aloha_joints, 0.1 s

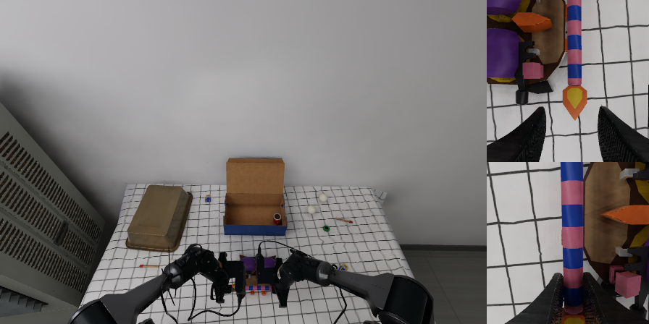R joints 52 92 -46 8 41 -44, 158 -58 66, -1 17 -98, 100 0 -1, 14. L joints -37 78 -40 -26 45 69, 161 92 107, 0 -34 -94, -100 0 0, 39. Camera -67 48 936, 69 1 -73, 1 -100 0
[-0.653, 1.354, -0.695, -0.448, 0.793, 1.202, 0.39, 0.911, 1.600, -0.811, 0.135, 0.709, -0.774, 0.14]

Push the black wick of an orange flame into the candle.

[-0.675, 1.410, -0.658, -0.510, 0.703, 1.256, 0.40, 0.911, 1.600, -0.811, 0.135, 0.709, -0.774, 0.00]
